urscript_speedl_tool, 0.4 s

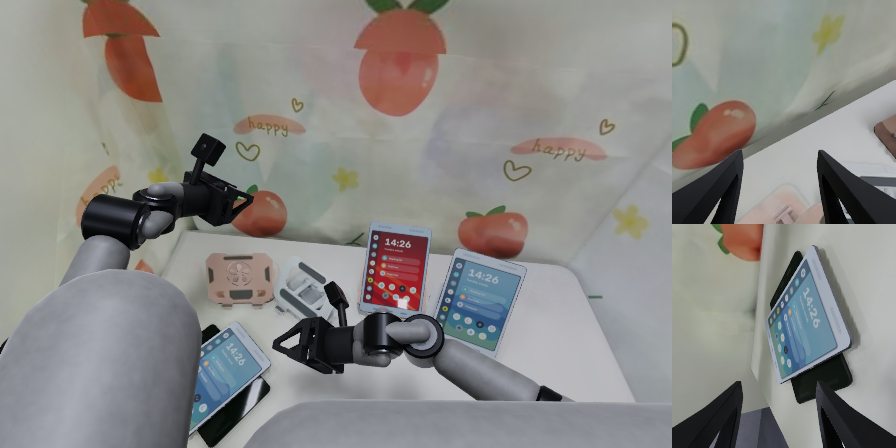R -88 566 258, -90 41 14, 43 90 10, 46. L -189 419 501, 52 49 70, 80 0 -60, 47. Base. Camera 675, 0 71 71, 100 0 0

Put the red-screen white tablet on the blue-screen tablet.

speedl(in_tool([0.017, -0.029, -0.016, 0.04, 0.02, -0.06]), a=5) # right
rq_move(124) # right
speedl(in_tool([0.000, 0.000, 0.000, 0.00, 0.00, 0.00]), a=5) # left
rq_move(123) # left
set_base([0.000, 0.000, 0.000])
